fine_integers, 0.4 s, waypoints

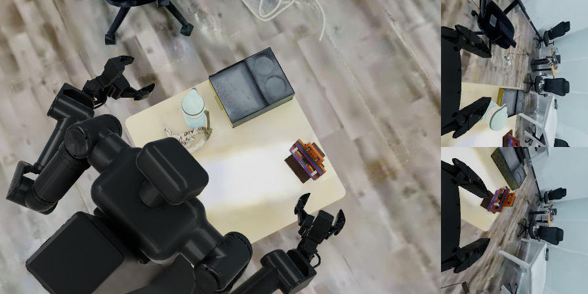R 373 -333 206, 79 21 -58, 27 -96 1, 105. L 273 383 249, 80 -11 -59, -14 -99 0, 105. Camera 9 -213 1981, 14 14 -98, 69 -72 0
37287,-33277,20568,-26652,-3763,-13831,10520,27255,38332,24941,27437,-1874,13908,10520

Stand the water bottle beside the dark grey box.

37287,-33277,20568,-26652,-3763,-13831,10520,30125,21191,26436,29257,874,11992,10520
